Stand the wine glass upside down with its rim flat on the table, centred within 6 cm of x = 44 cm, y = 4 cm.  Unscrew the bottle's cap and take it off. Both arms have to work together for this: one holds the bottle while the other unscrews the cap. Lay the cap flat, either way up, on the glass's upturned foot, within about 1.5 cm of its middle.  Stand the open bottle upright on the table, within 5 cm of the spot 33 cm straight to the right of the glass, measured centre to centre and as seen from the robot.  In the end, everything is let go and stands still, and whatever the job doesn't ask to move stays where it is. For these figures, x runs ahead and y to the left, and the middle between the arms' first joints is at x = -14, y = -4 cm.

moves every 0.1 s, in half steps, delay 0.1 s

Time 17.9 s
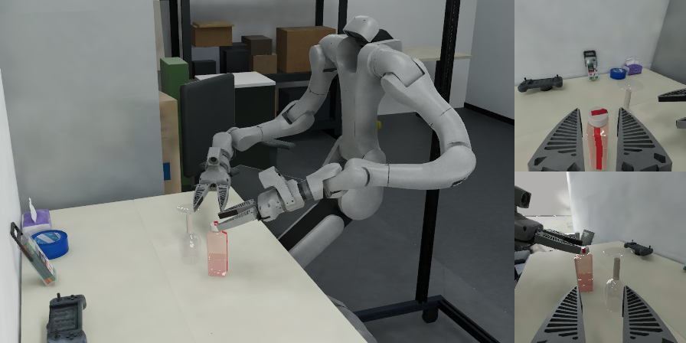C520 R464691688502533406400504500079e542653802 L472685643408539502503500600065e633632626

R507486564499456504508 L486508493
R499484544499468504507 L492506497500500500460
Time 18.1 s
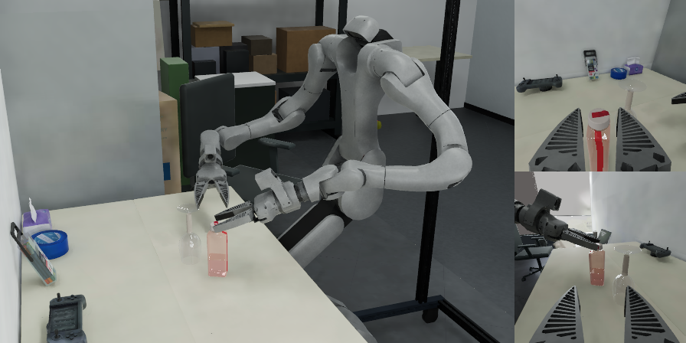C520 R467691695518533407402504482085e533650800 L470686642408539502503500600063e632633626

R488482528499482504500e441472498 L496502499500500500460
R492488512497492501500e467480509 L498500499500500500460
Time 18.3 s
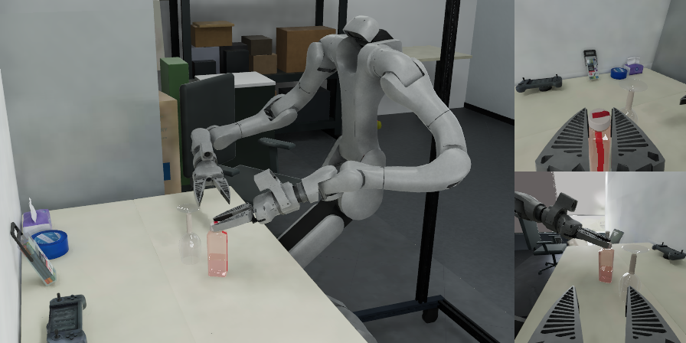C520 R468690697525532409403503475088e528648800 L470686642408539502503500600037e631633626

R483490511 L500500500500500500464
R490492503 L501502498500500500464
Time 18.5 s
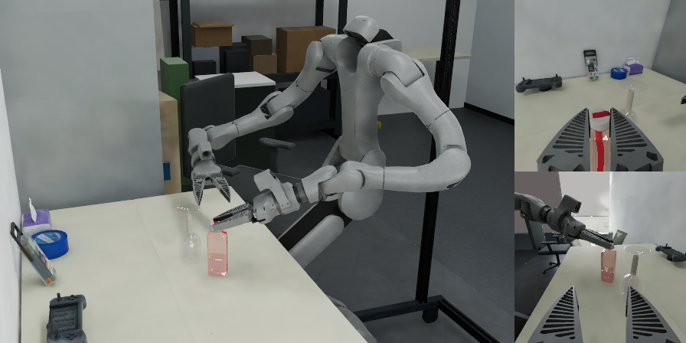C520 R466689698525532409403503474089e526647800 L470686642408539502503500600037e631633626

R495494502 L499502497500500500464
R496494501 L501500498
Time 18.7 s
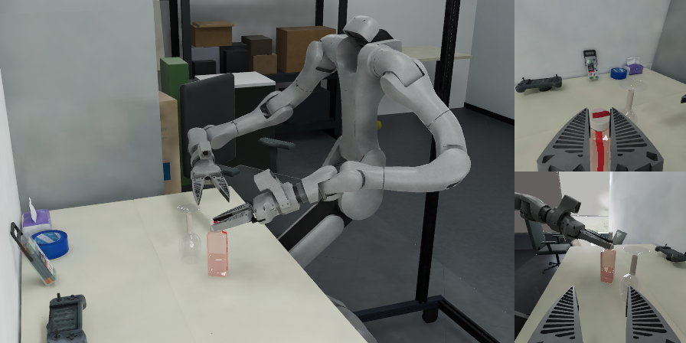C520 R466689698525532409403503474089e525647800 L470686642408539502503500600037e631633626

R496494501 L500500500
R497496501
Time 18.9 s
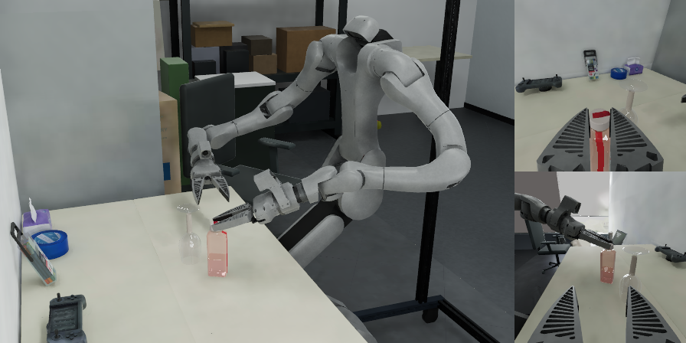C520 R466689698525532409403502474089e525647800 L470686642408539502503500600037e631633626

hold
hold
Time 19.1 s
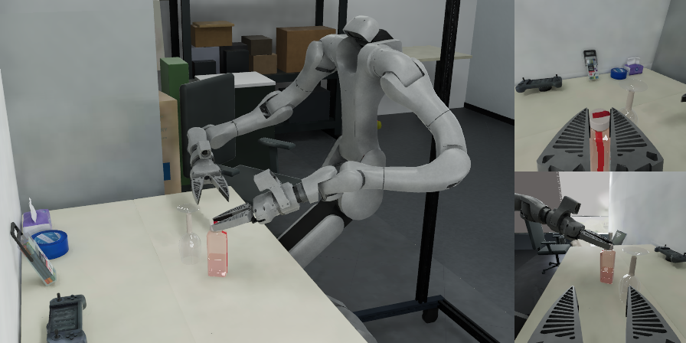C520 R466689698525532409403502474089e525647800 L470686642408539502503500600037e631633626

hold
L499496502
L501492503
L500486511501504498490
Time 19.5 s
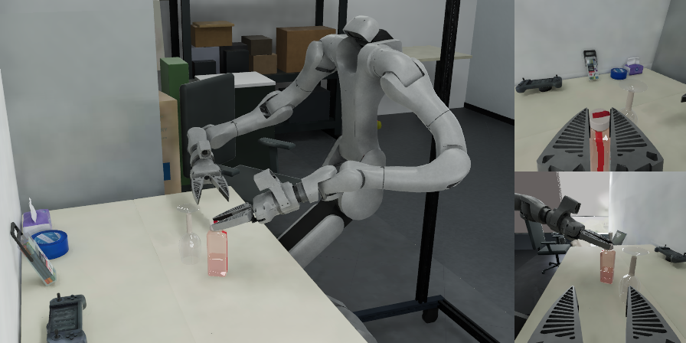C520 R466689698525532409403502474089e525647800 L470685643408539502503501600037e631633626

L500482517501510498490
L501480532500524500490
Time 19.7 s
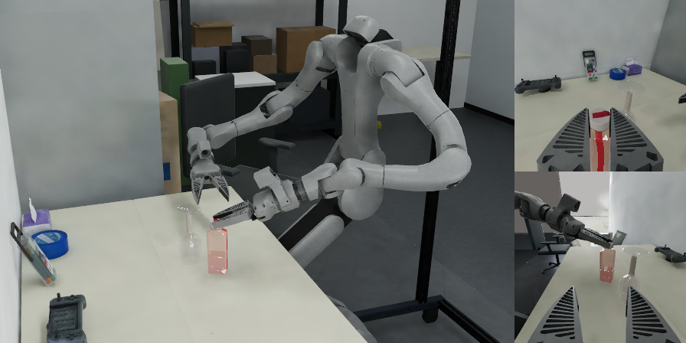C520 R466689698525532409403502474089e525647800 L470683644408539505506500600037e631631624

L502480543500534500490
L506484549498544499490
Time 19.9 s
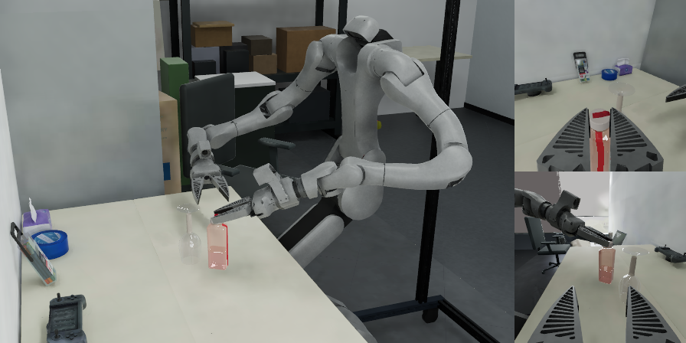C520 R466689698525532409403502474089e525647800 L470682649410540517518500598037e630628621

L508488554497550501490
L508492554499552502490
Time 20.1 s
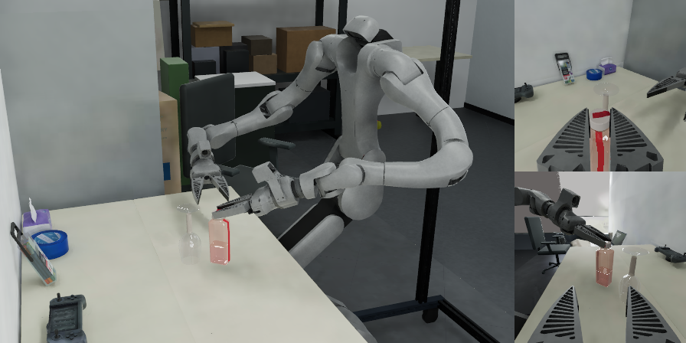C520 R466689698525532409403502474089e525647800 L472681656415540533537500593037e627623617

L508492556499552502490
L498490552497550501490
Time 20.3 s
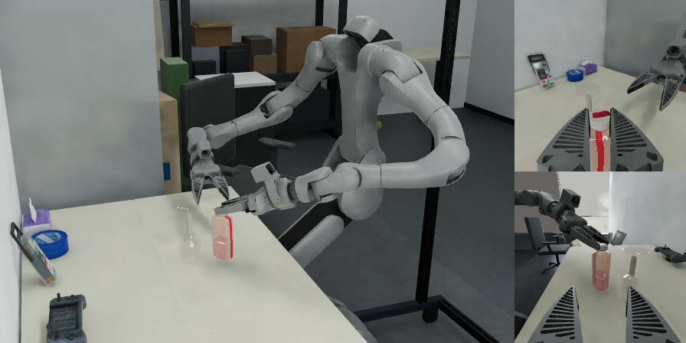C520 R466689698525532409403502474089e525647800 L474681664423540550554499584037e622621613

L490488552497550503490
L479480548498550506490
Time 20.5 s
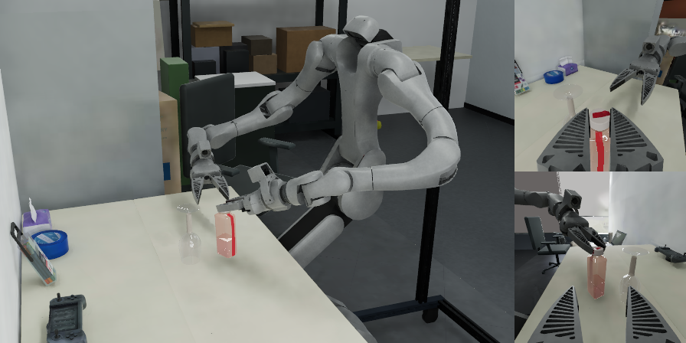C520 R466689698525532409403502474089e525647800 L475683671435541564570498572037e614621611

L470476547500550506490
L466474541500544506490
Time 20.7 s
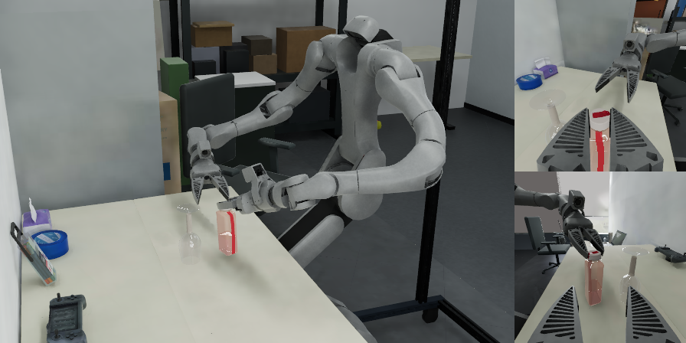C520 R466689698525532409403502474089e525647800 L475684677449541576582498557037e603622610

L463470533500536506490
L472476526500524506490
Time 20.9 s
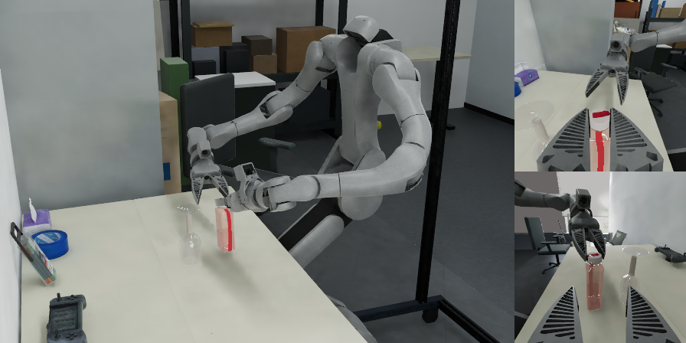C520 R466689698525532409403502474089e525647800 L473682681460541582589498545037e593624611

L477480517502516507490
L490490509501508503490
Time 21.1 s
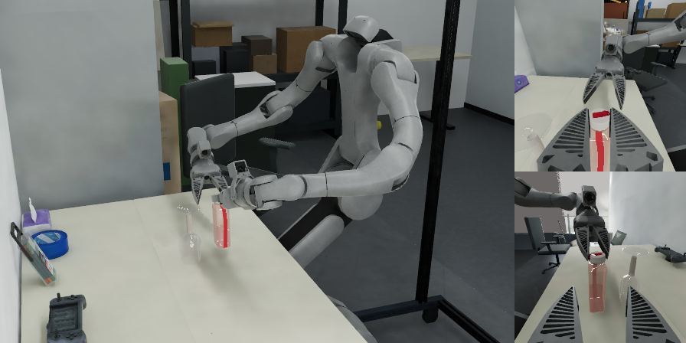C520 R466689698525532409403502474089e525647800 L471681683464540584592500540037e587624611

L493492502e487488495
Le494488494
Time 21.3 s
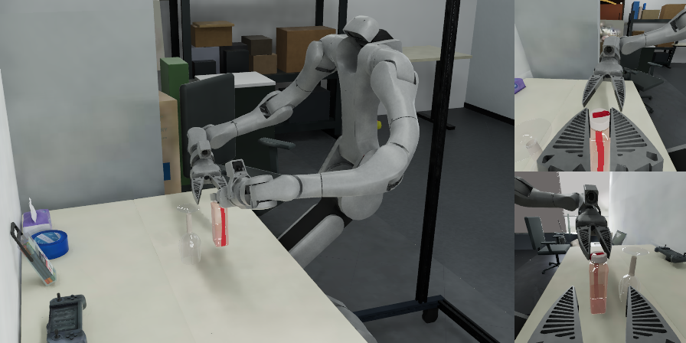C520 R466689698525532409403502474089e525647800 L470681684464540585592500539037e585624611

L497494497
L497494501
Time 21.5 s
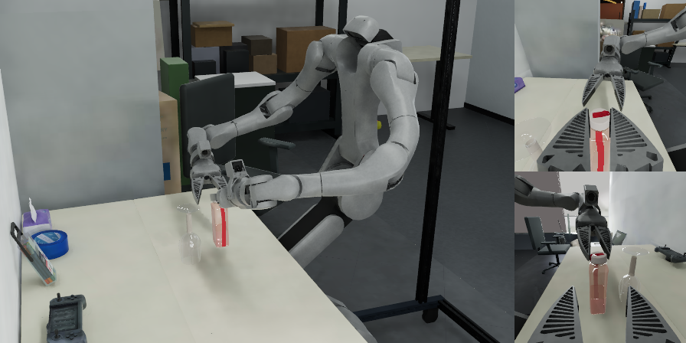C520 R466689698525532409403502474089e525647800 L470680683464540584592500539037e585623611

L499496502
hold
hold
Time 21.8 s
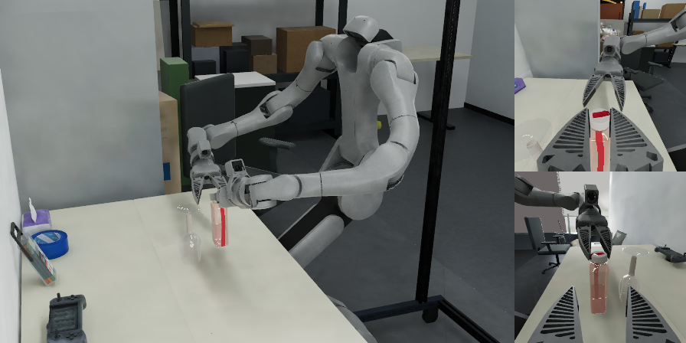C520 R466689698525532409403502474089e525647800 L470680683464540584592500539037e585623611

hold
hold
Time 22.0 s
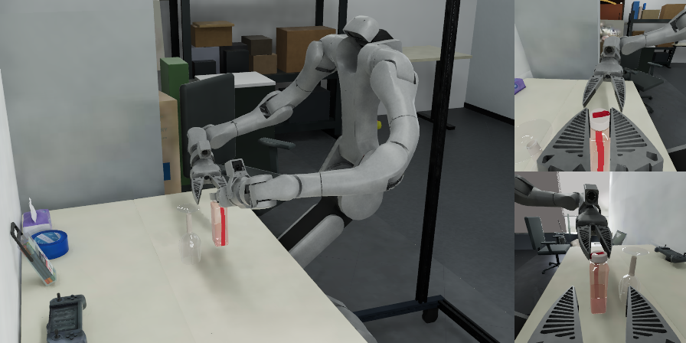C520 R466689698525532409403502474089e525647800 L470680683464540585592500539037e585623611

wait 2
R503508491
R507514481502496501500
R513532464502494501491
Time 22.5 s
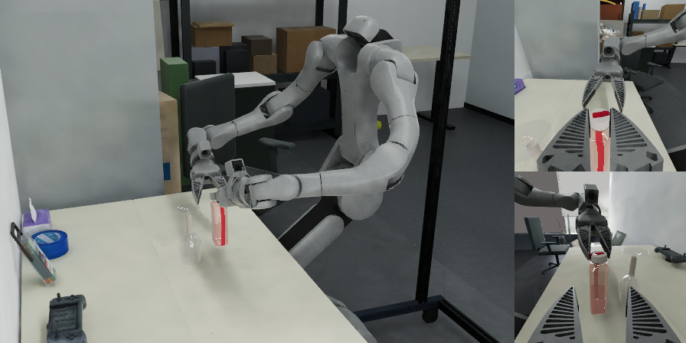C520 R466690697526532409404503474089e525647798 L470680683464540585592500539037e585623611

R515540452501492503491e474496465
R519536447500492500490e477494470
